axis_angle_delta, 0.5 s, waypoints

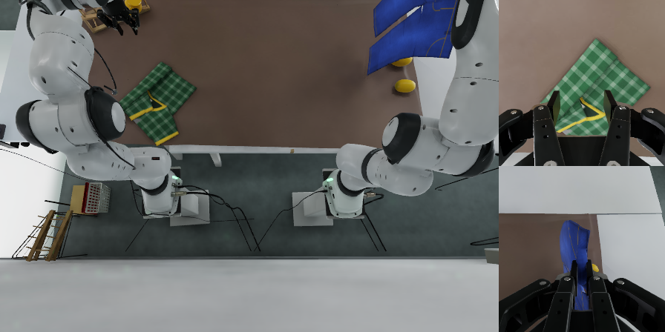R 477 -549 638, 59 -14 -80, -7 -99 12, 12. L 492 464 266, 0 0 -100, 4 -100 0, 50. Camera -237 15 1139, 25 0 -97, 1 -100 0

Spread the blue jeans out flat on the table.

right position: 0.2 0.1 -0.2; rotation: -0.56 0.83 -0.01 0.2; gripper: 0.0
left position: 0.0 0.0 0.0; gripper: 5.1
